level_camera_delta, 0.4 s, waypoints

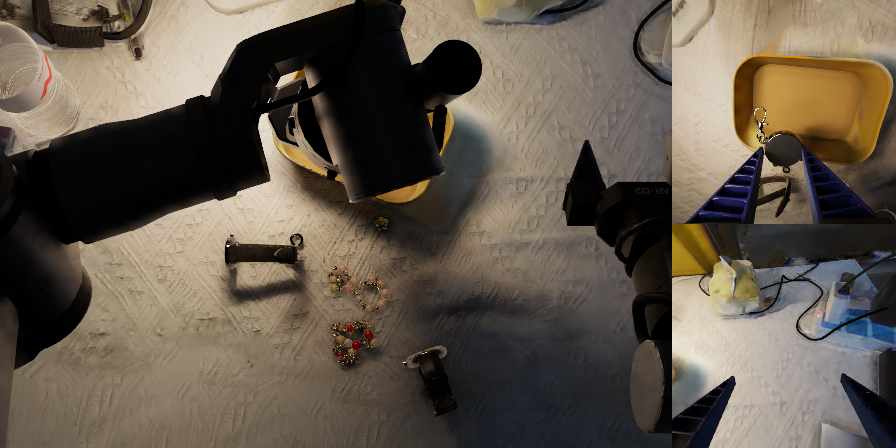R 283 921 218, 0 58 81, 100 0 0, 103. L -4 926 225, -7 98 18, 94 13 -31, 40. Camera 1011, 0 99 16, 100 0 0

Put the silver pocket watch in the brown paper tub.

L504544524500503502460
